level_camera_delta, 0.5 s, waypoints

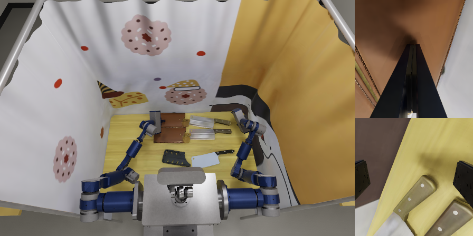R 418 1266 694, 4 81 58, 43 51 -75, 86. L -96 1344 713, 34 79 51, -3 -53 85, 0. Camera 1369, 1 88 48, 100 -1 0

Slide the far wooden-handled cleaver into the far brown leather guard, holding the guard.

R463547523466545545500 L500500500
